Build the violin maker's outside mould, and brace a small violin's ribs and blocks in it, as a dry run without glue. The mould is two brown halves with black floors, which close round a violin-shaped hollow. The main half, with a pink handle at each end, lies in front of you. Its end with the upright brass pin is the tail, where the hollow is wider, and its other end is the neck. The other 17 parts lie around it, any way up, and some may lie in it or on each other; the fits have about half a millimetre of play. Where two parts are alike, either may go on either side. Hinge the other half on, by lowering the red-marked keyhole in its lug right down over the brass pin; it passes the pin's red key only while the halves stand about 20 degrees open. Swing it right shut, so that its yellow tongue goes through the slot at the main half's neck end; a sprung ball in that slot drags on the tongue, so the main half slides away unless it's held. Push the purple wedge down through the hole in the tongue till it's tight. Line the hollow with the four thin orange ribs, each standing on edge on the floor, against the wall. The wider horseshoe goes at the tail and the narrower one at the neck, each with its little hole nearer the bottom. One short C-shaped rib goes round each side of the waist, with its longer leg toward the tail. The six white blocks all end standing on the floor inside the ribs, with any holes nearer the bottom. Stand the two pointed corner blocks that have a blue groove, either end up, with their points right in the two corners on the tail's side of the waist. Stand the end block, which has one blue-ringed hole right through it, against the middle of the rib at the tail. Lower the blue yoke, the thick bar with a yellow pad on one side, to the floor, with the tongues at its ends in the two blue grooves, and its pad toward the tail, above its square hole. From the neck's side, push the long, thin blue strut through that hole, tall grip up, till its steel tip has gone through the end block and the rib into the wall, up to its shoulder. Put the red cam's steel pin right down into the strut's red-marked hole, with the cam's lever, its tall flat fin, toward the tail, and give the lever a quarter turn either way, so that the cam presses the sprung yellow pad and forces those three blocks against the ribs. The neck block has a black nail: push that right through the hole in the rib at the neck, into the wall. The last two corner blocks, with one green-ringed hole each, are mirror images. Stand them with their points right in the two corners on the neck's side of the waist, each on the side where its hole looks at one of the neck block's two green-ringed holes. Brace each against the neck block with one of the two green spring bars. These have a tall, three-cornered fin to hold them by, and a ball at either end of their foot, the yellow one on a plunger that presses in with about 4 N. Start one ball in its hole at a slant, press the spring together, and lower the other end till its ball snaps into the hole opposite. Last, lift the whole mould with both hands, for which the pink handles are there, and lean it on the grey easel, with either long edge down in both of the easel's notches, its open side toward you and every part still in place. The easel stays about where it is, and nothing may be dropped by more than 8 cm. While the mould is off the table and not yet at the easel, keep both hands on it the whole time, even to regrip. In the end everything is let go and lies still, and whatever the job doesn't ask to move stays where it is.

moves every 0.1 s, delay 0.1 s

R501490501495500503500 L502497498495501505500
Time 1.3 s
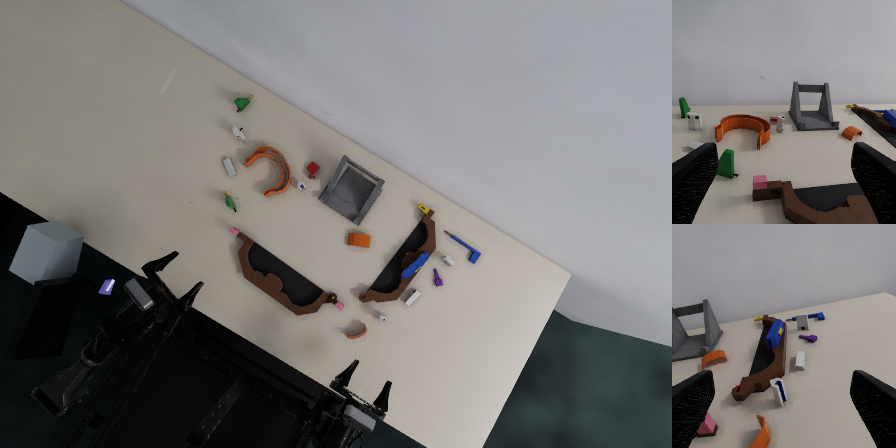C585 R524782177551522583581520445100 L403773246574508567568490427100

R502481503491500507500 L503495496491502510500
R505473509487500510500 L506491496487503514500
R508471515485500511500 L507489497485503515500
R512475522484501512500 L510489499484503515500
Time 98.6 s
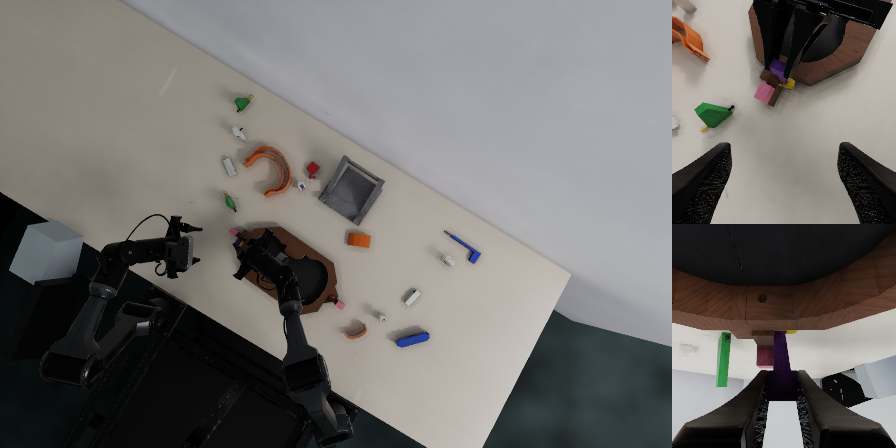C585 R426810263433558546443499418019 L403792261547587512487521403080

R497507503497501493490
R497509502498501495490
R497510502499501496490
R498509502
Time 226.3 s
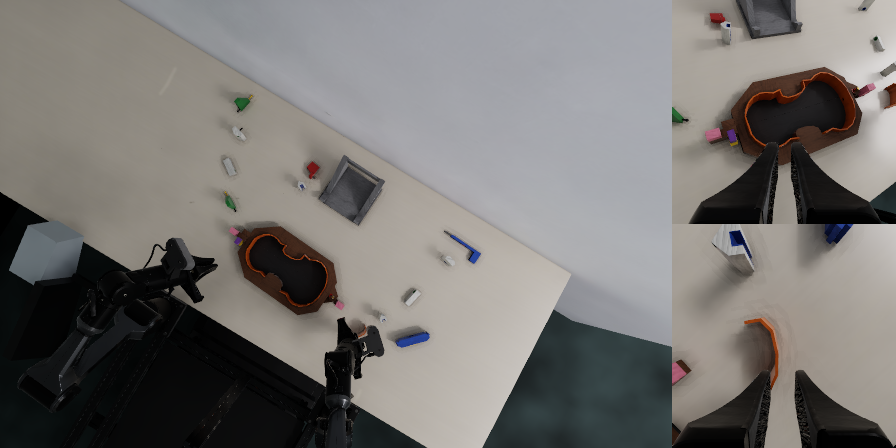C585 R512811190519598503528498404018 L422766248565573520553475419011

R504513500499500500500
R504512502
R504510504
R503509504
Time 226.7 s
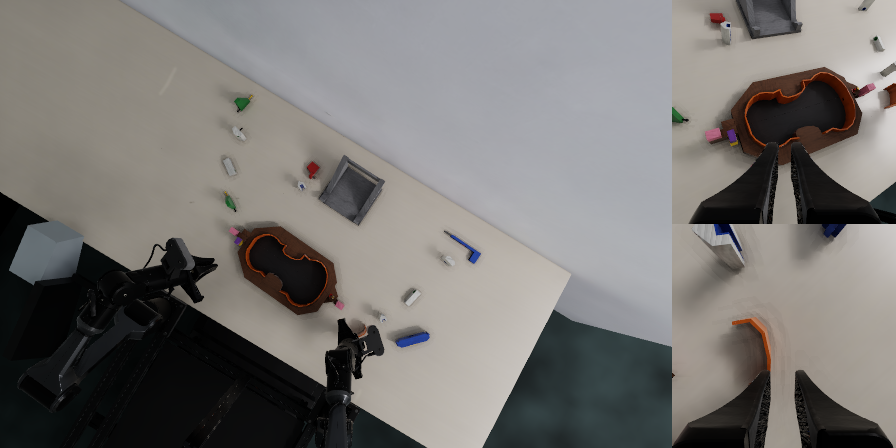C585 R513815189519598501529495404018 L422766248565573520553475419011

R503507503
R503508503
R503510502
R502509502
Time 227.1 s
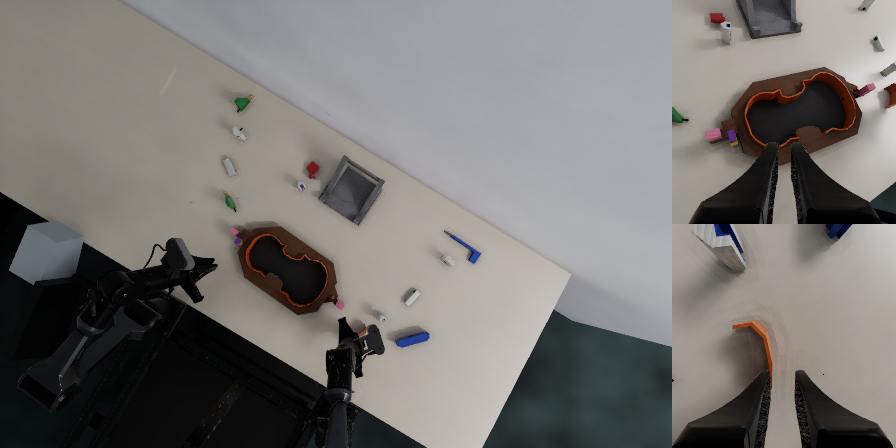C585 R514816190519598502529496404018 L422766248565573520553475419011

R502509501
R501509500
R501509500
R501509500
R501509500
R501509500
R501509500
R503504497499500500500
R504499494497500498500
R504500495497500498500
R503501496497500499500
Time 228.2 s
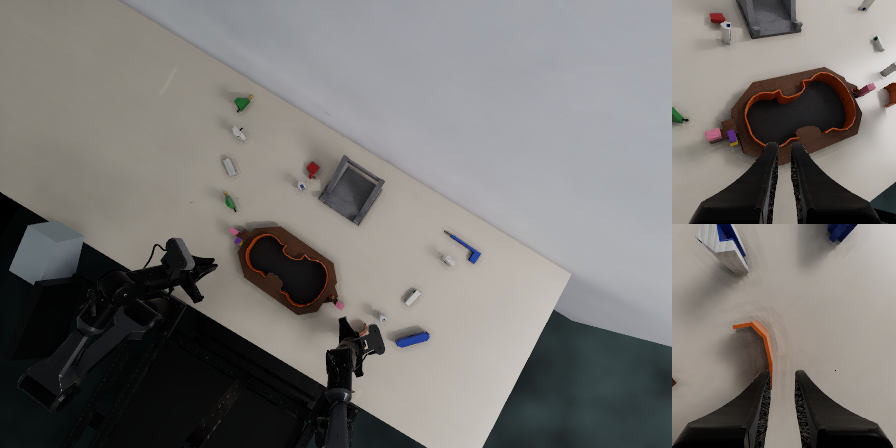C585 R514816190520598502529496404018 L422766248565573520553475419011

R501498498
R499495499
R498490500
R497484503
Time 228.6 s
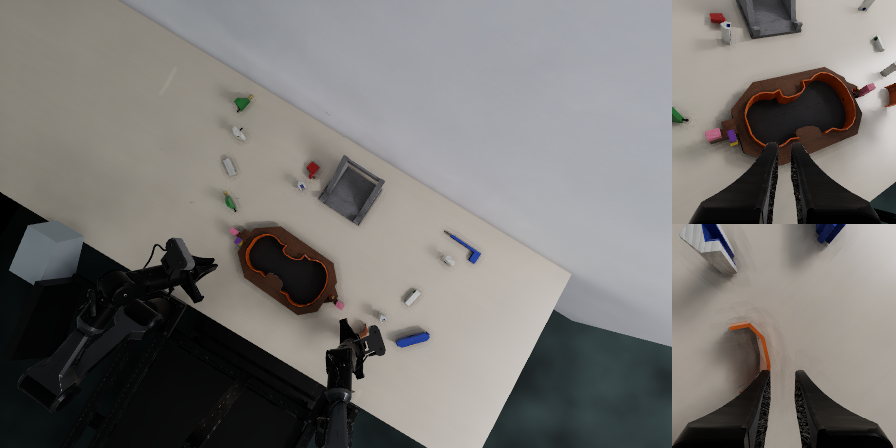C585 R515816188521598499528492404018 L422766248565573520553475419011

R496480504
R494478504
R494482504
R495485503
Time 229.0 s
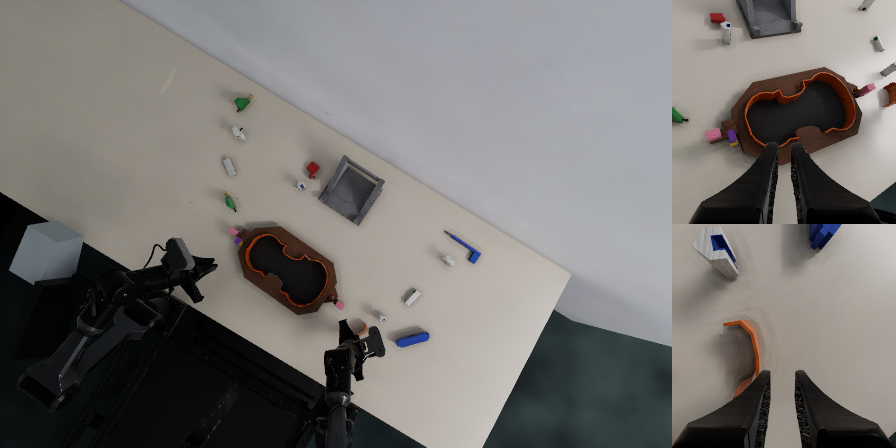C585 R514811188522598498528492404018 L422766248565573520553475419011

R496490503
R497493504
R498495504
R498495505
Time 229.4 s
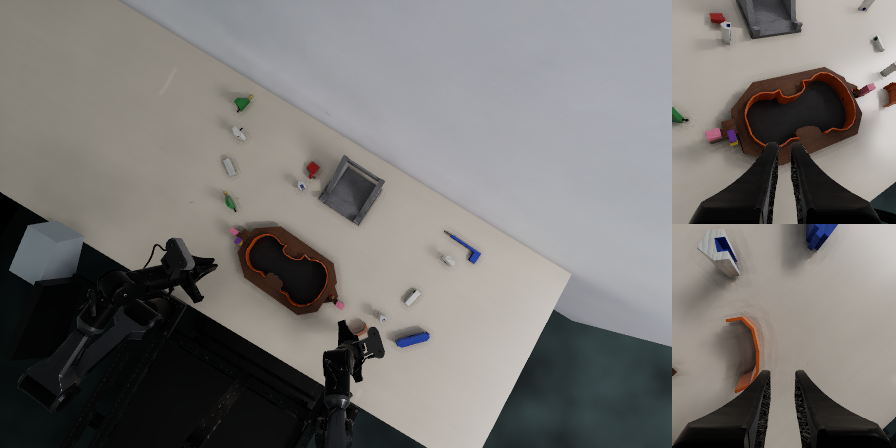C585 R514809188522598497528491404018 L422766248565573520553475419011

R498496504
R498496504
R498496504
R498496504
R498496504
R498496504
R499498503
R499499502
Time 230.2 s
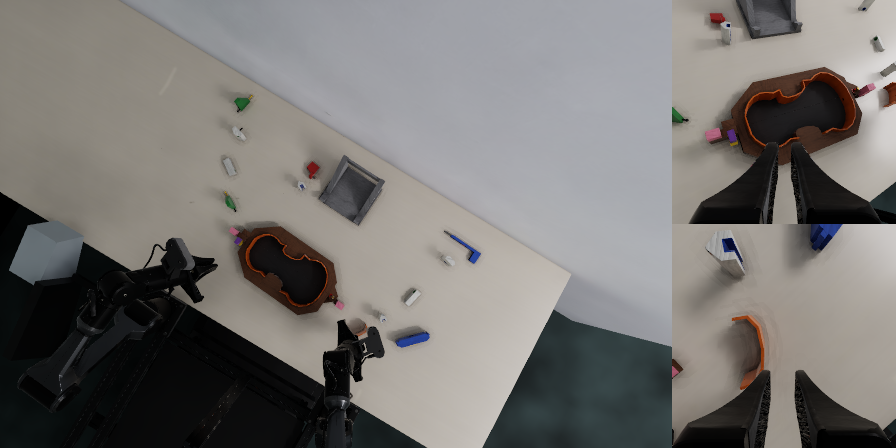C585 R513808189521598499528493404018 L422766248565573520553475419011

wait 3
R500499501501501501500
R500502502502501501500
R500505503503501501500
R500508503503500501500
R500510503503501502500
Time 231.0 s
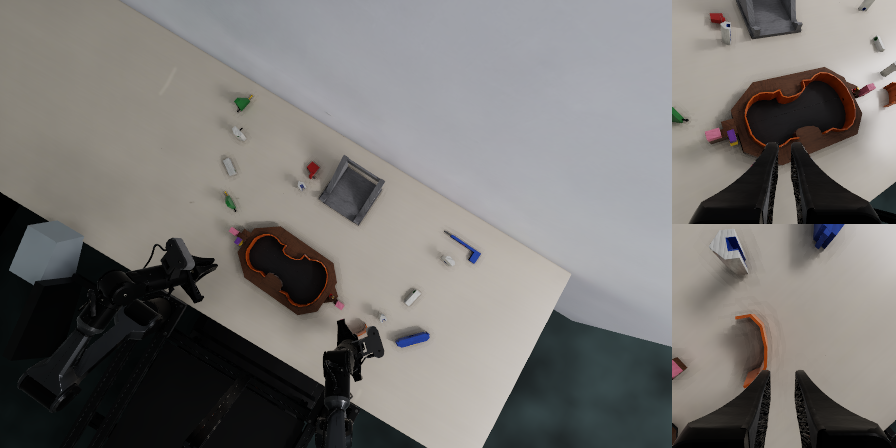C585 R513808190520598500529494404018 L422766248565573520553475419011

R501511501
R501509500
R501508499
R501506498
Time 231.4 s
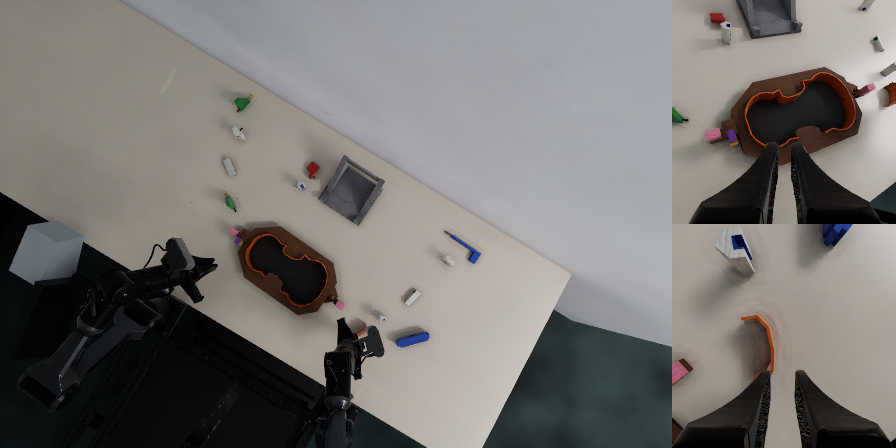C585 R513810191519598503528498404018 L422766248565573520553475419011

R501506498
R501505498
R501505498
R501505498
R501505498
R501505498
R501504498
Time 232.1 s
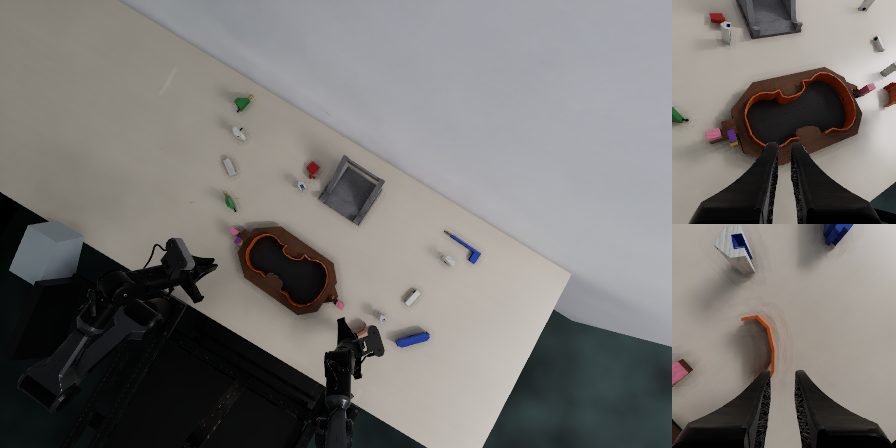C585 R513810191519598503528498404018 L422766248565573520553475419011

R501503498
R500502499
hold
hold
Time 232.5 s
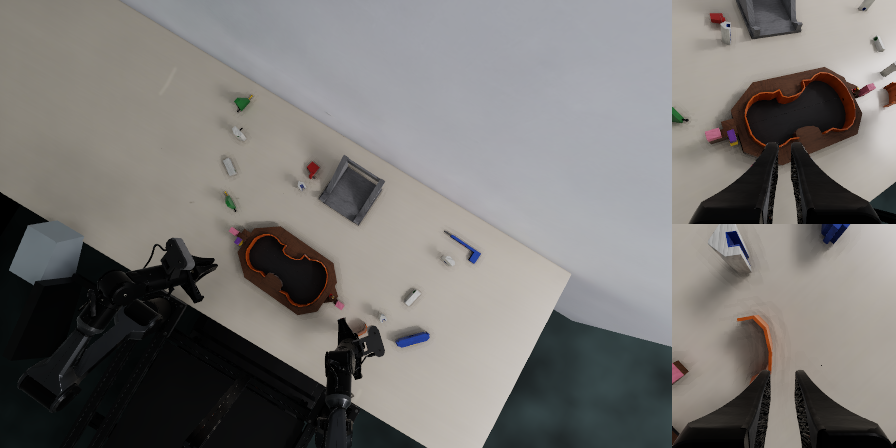C585 R513811190519598502528497404018 L422766248565573520553475419011

hold
R501500502501501500500
R502500505
R502500504
R501500504
R501499504
R501498504
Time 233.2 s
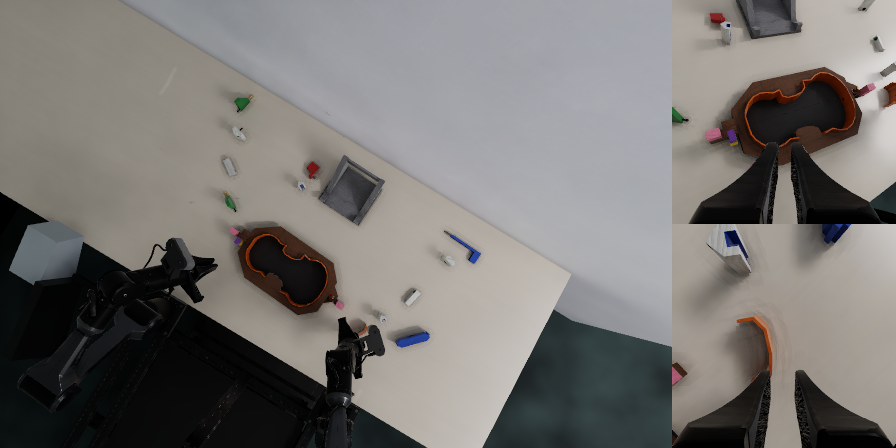C585 R513812190518598502527497404018 L422766248565573520553475419011

R501498504
R501498503
R501498503
R501498503
R501498503
R501498503
R501498503
R501498503
R500498502
hold
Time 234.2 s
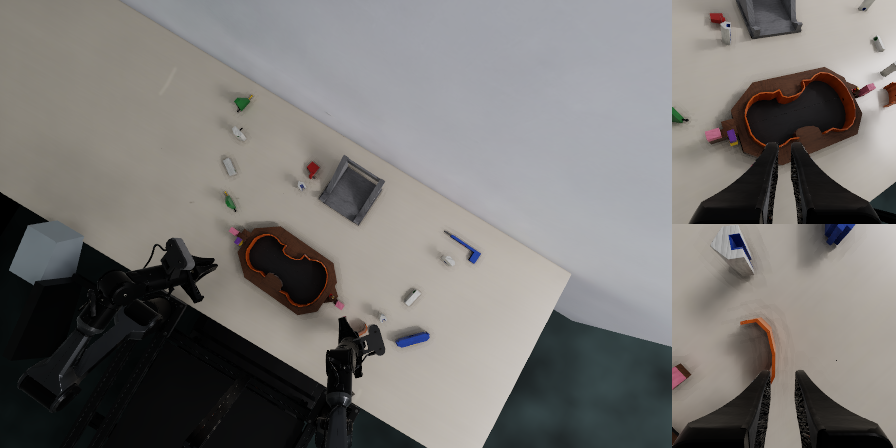C585 R513812191518598503527498404018 L422766248565573520553475419011

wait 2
R501506500
R502510500
R503513499
R503514497
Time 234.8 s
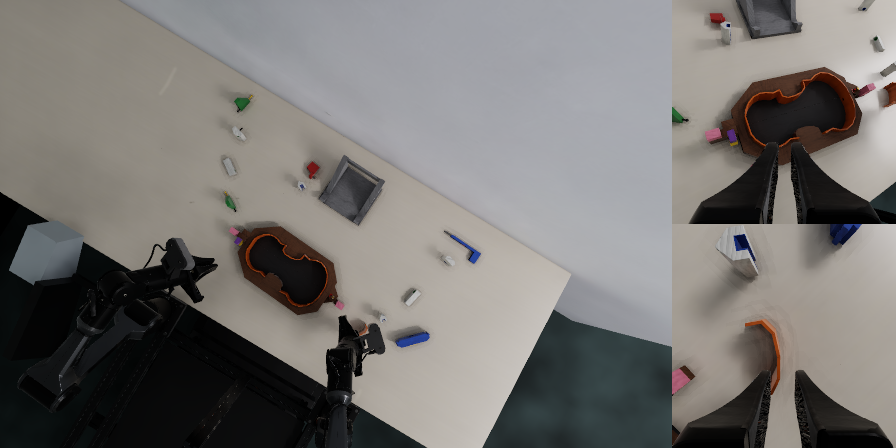C585 R513813192518598504527499404018 L422766248565573520553475419011

R503513497
R503512497
R503509497
R503509497
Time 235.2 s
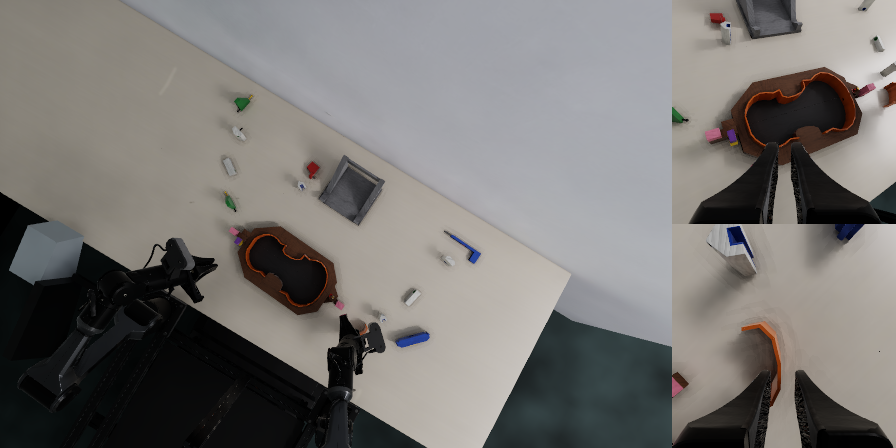C585 R514816192518598504527499404018 L422766248565573520553475419011

R503509497
R503508496
R502505496
R502503496
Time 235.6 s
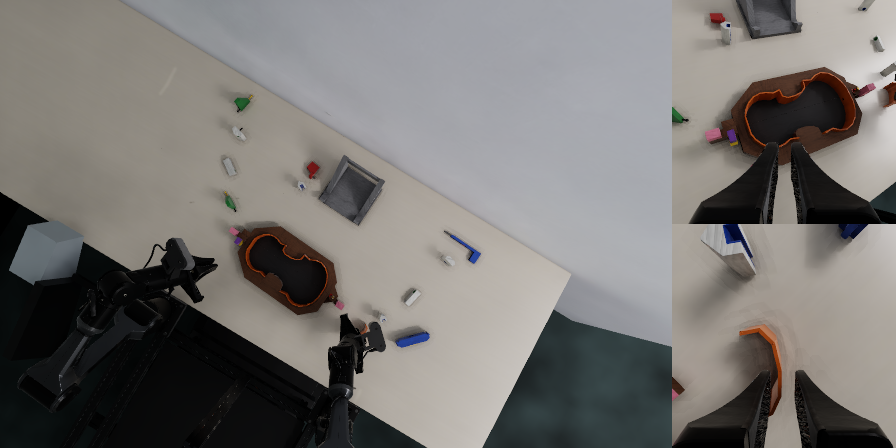C585 R514818193518598504527499404018 L422766248565573520553475419011

R501503496
R501503496
R501503496
R501503496
R501503496
R501502497
R501501498
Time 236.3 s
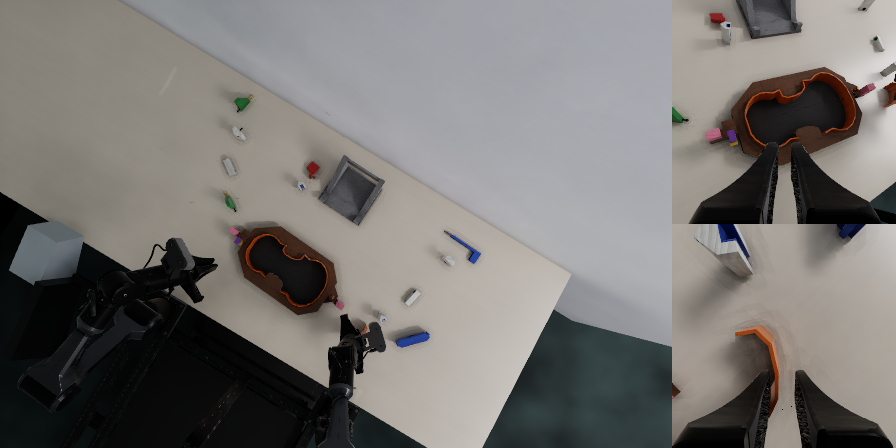C585 R514819192518598503527498404018 L422766248565573520553475419011

hold
hold
R500500499
R499500499
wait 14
R499499502501500500500
R497499505503500501500
R496499506504500502500
R497499505503500502500
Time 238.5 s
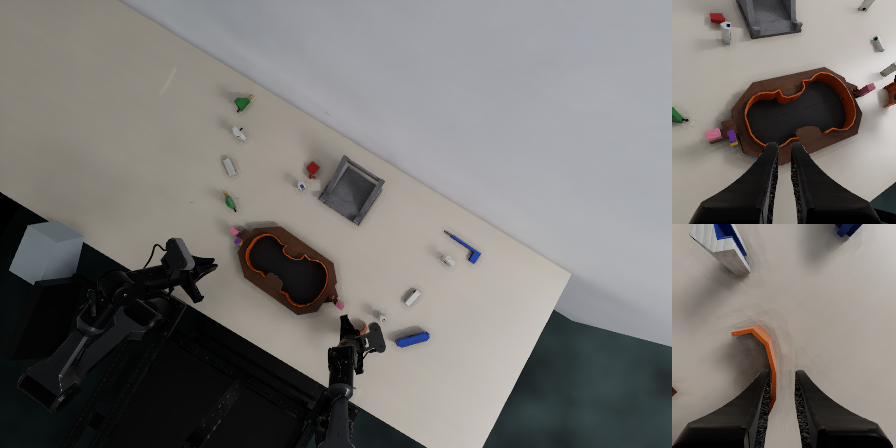C585 R514819192518598504527499404018 L422766248565573520553475419011

R498498504
R498498502
R498498502
R498498502
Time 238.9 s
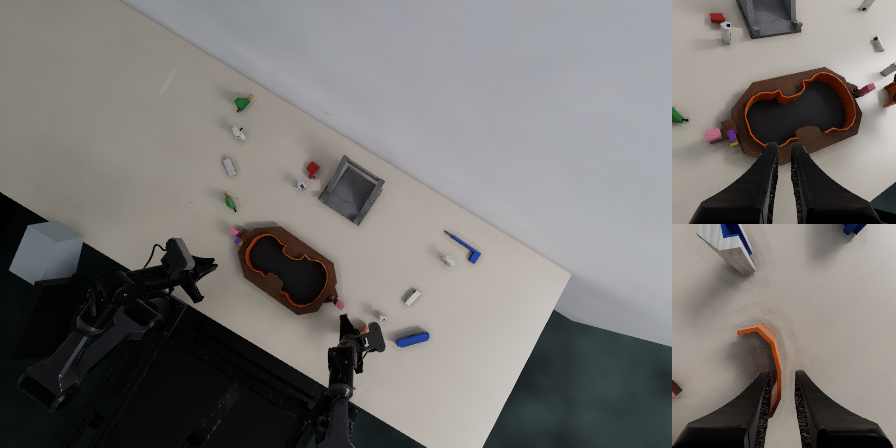C585 R514819192518598505527500404018 L422766248565573520553475419011

R498498502
R498498502
R498498502
R498499502
R499499502
R499499502
R500499502
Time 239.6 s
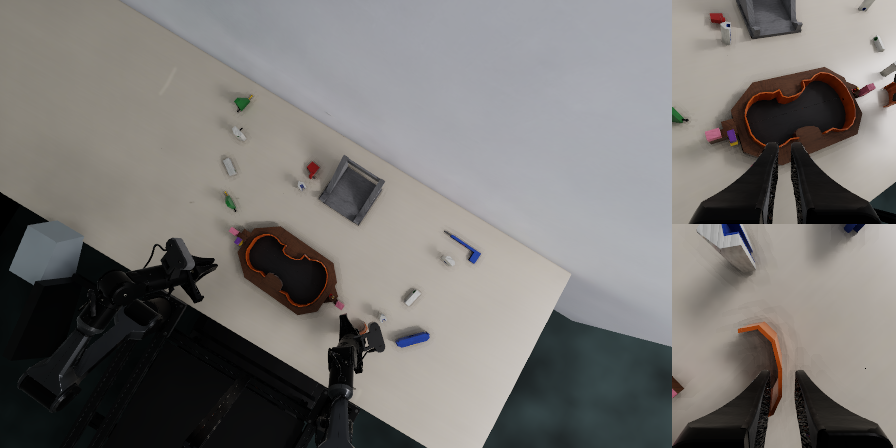C585 R513819192517598505527500404018 L422766248565573520553475419011

R500499502
R500499502
R500499502
R500499502
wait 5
R500500500500500500482
R500500500500500500482
R500500500500500500494
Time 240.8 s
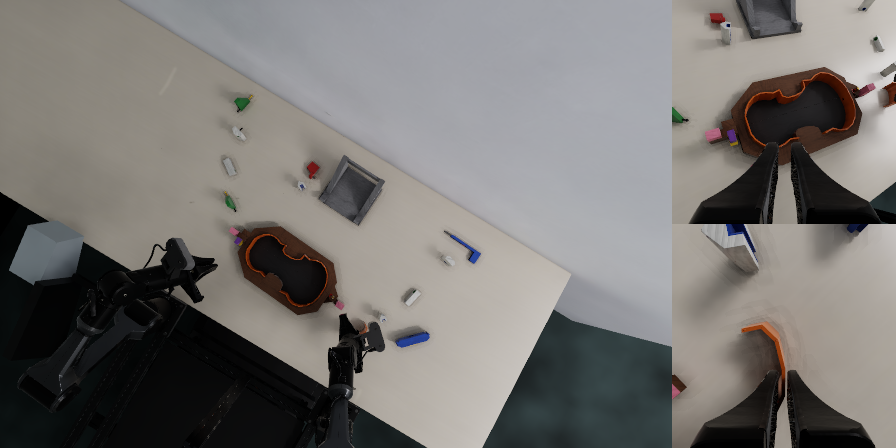C585 R513819193517598506527501404005 L422766248565573520553475419011

hold
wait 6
R498493505500496500498
R496485510500492500498
R492478517499485499498
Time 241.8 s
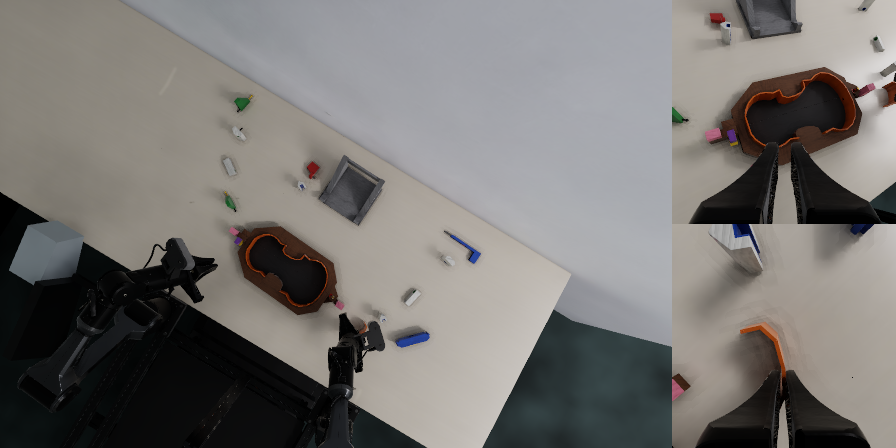C585 R513818194516598507529502404004 L422766248565573520553475419011

R488475521497480499498
R485475522496477499498
R483477522496476500498
R481481520495475500498
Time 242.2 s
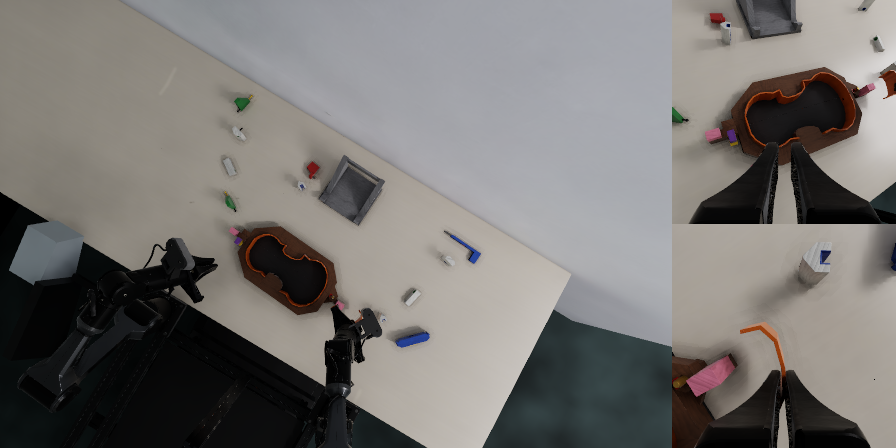C585 R510809203515598512548503412004 L422766248565573520553475419011

R480483520495475500498
R479485519495475499498
R479487518495475499498
R478489517495474499498
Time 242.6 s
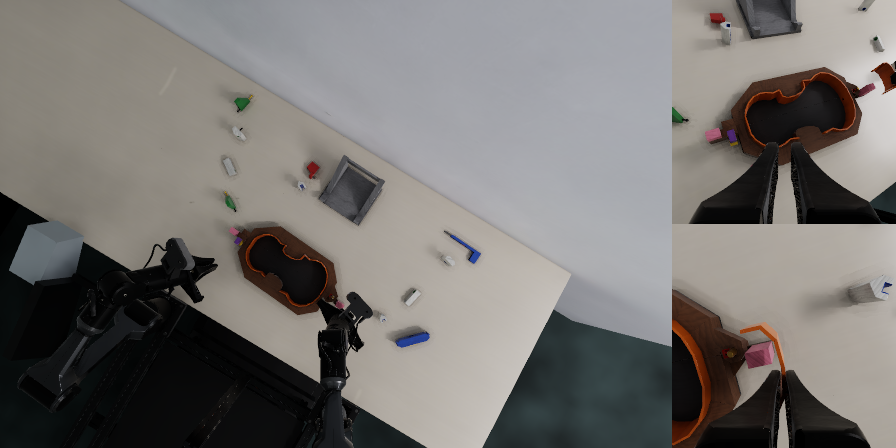C585 R505802212512598514570502428004 L422766248565573520553475419011

R477490517496474499498
R476492516496475500498
R475493516497475500498
R475495516497475499498
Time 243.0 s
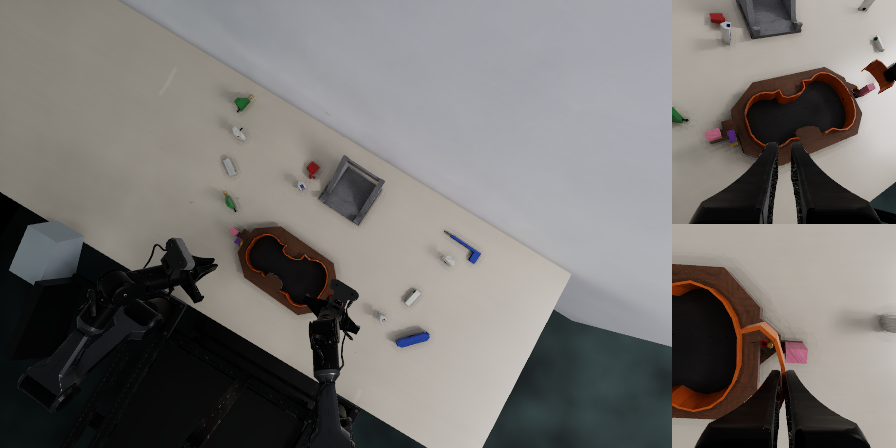C585 R498797219508599515587500450004 L422766248565573520553475419011

R474497516497475499498
R474499515497474499498
R473501514497474499498
R472503514498474499498
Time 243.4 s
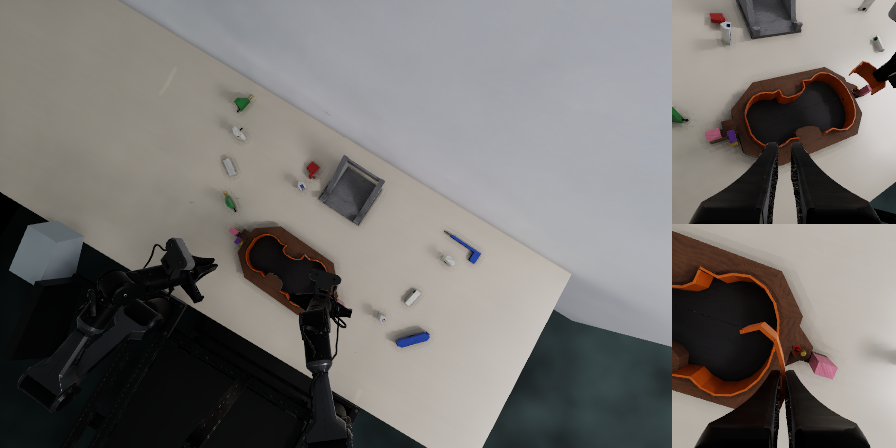C585 R491795225505599516596500472004 L422766248565573520553475419011

R471504513498475499498
R471505513498475499498
R471507513499475499498
R470509512499475499498
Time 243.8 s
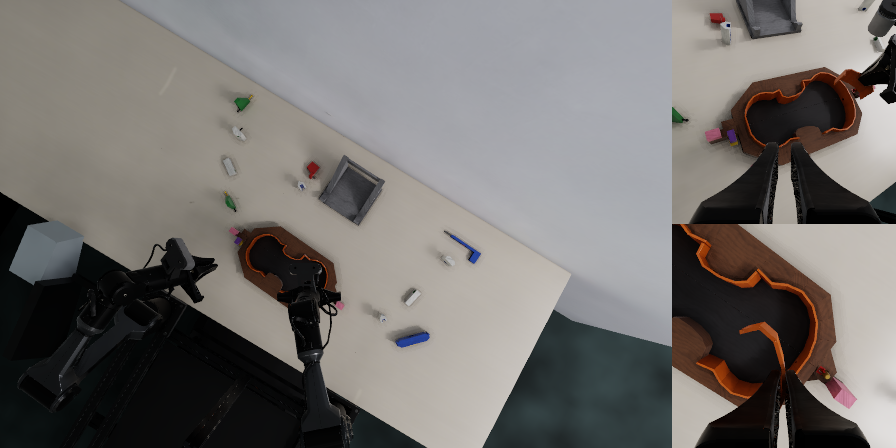C585 R482795231501599517600499504004 L422766248565573520553475419011

R469510511499475499498
R468511511500475500498
R468513511500474500498
R470514510501476500498
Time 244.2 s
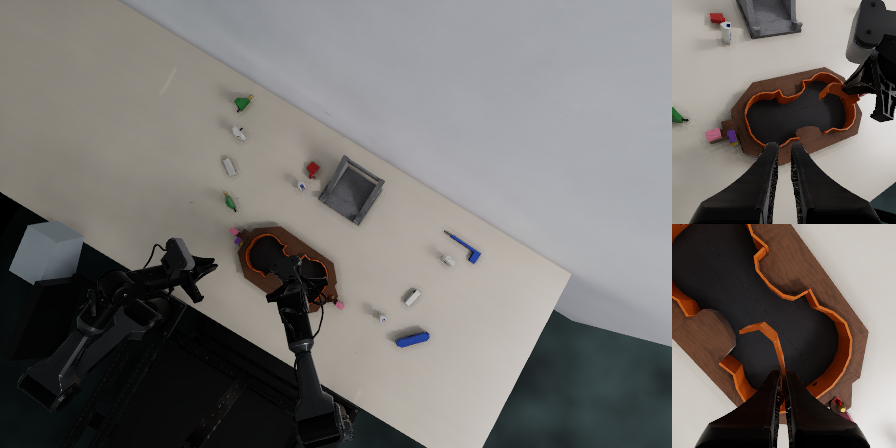C585 R472798236496599516595499531004 L422766248565573520553475419011

R473513509501479500498
R477512507501483500498
R483509505501489500498
R487509504501492500498
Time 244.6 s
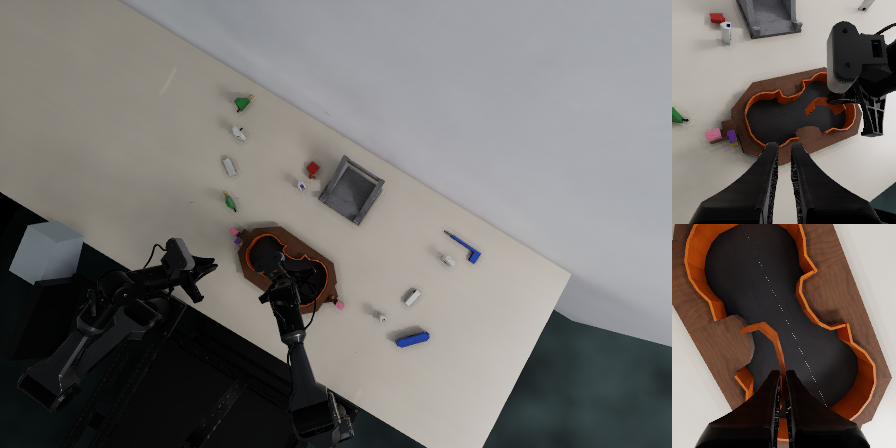C585 R465801238493599516586499551003 L422766248565573520553475419011

R489509503501493500498
R489510502500494500498
R489510502500494500498
R489510502500494500498
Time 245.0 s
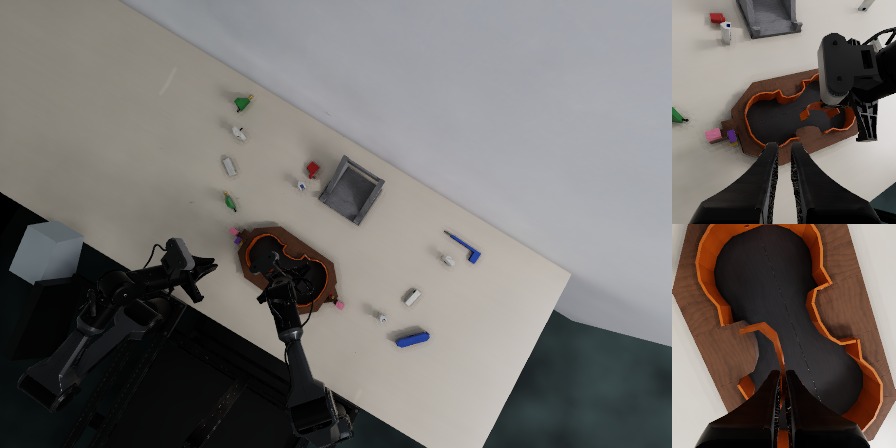C585 R462804239492598516582498557003 L422766248565573520553475419011

R490509502500494500498
R491508502500495500498
R493506501500497500498
R494504500
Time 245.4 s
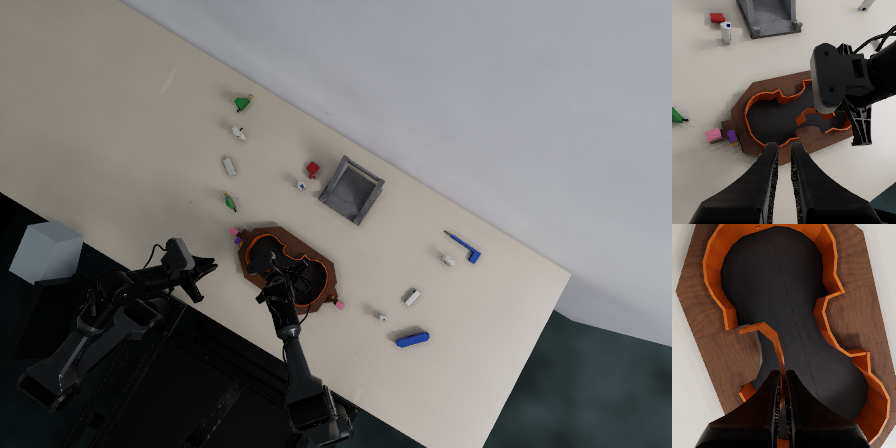C585 R461806240491598515579498561003 L422766248565573520553475419011

R495503500
R496503500
R496503500
R496503500
R496503500
R496503500
R497503500
R498501500
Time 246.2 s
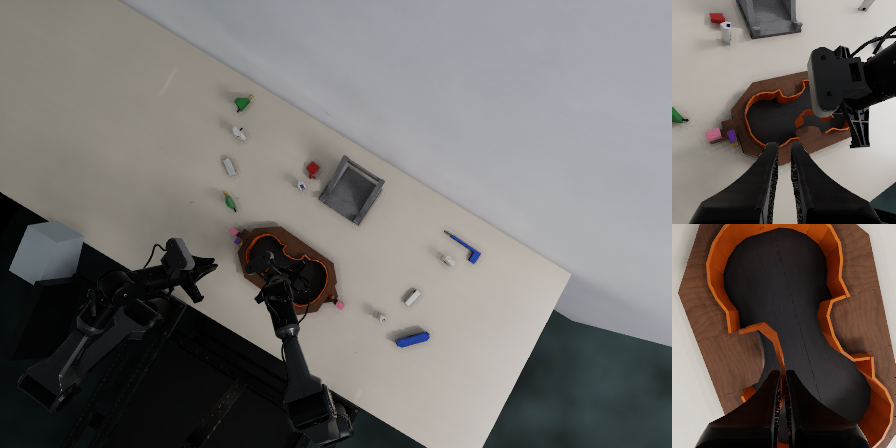C585 R460806240491598515579498562003 L422766248565573520553475419011

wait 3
R500503499
R500507499
R500509499
R500510498
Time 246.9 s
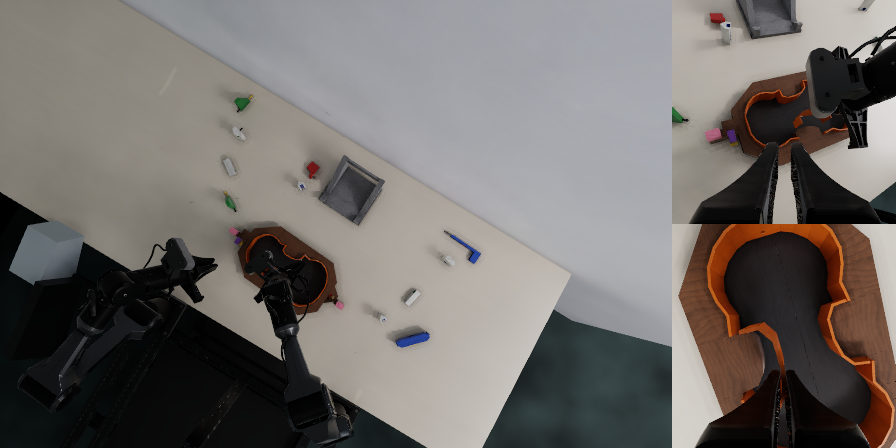C585 R459807241490598516579497562003 L422766248565573520553475419011

R501511497
R501511497
R501512497
R501510497
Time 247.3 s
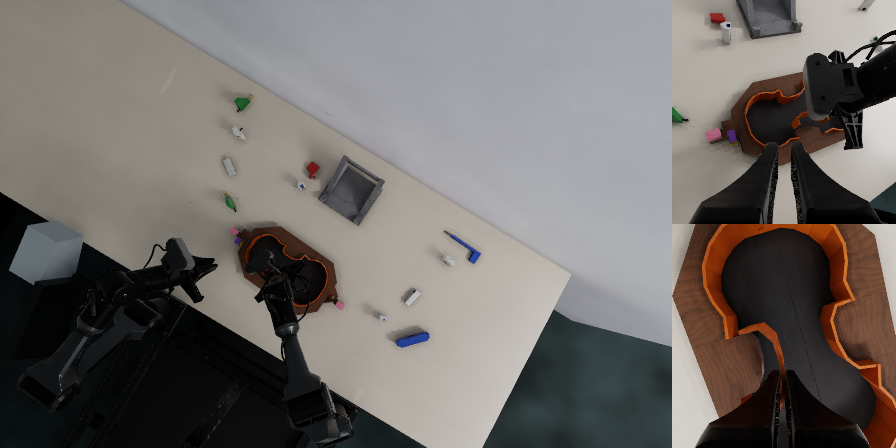C585 R459809241490598516579497562003 L422766248565573520553475419011

R501510497
R501510498
R501511498
R501512497
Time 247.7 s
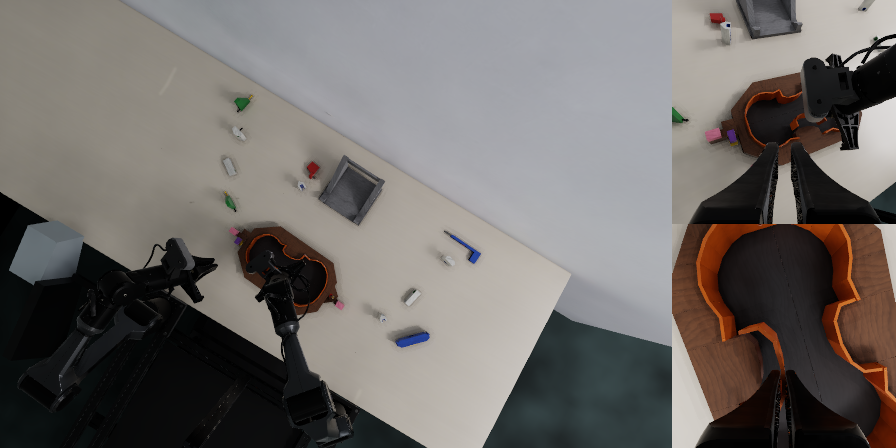C585 R459811241490598516579497562003 L422766248565573520553475419011

R501513497
R501511497
R500510495
R499509493
